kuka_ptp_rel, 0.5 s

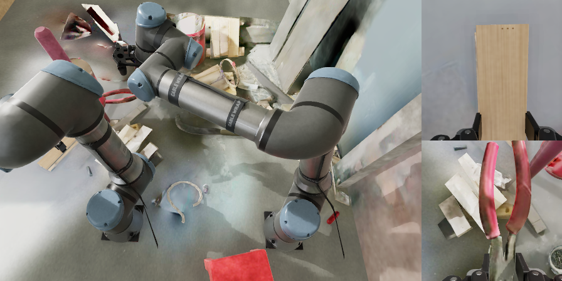R joints -29 -107 -77 -73 98 -48, 405 236 311, -2 27 -96, 94 34 7, 32. L joints -24 -98 -129 -43 90 -87, 294 645 39, 0 0 -100, 46 89 0, 48. Camera -178 -17 1019, 48 0 -87, 4 -100 2

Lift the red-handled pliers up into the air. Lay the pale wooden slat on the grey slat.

R: PTP_REL {A1 0.00, A2 0.08, A3 0.00, A4 0.01, A5 0.00, A6 -0.05}
R: GRIP(0.0)
L: PTP_REL {A1 0.03, A2 -0.01, A3 -0.12, A4 0.10, A5 0.01, A6 0.01}
L: GRIP(62.6)
